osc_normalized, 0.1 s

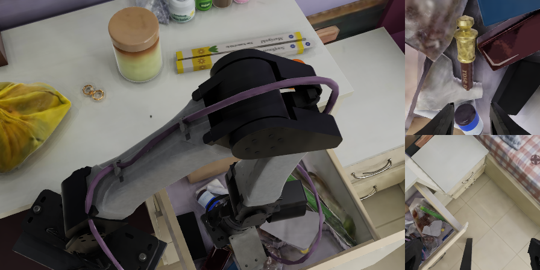R 283 -275 315, 48 0 -88, -1 -100 -1, 90. L 155 64 -168, 10 14 -98, -80 60 1, 30. Camera -116 5 716, 44 18 -88, 40 -92 1

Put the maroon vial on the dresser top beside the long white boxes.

[0.000, 0.000, 0.000, 0.000, 0.000, 0.000, -1.00, -0.002, 0.001, -0.002, -0.001, -0.006, 0.002, 0.34]
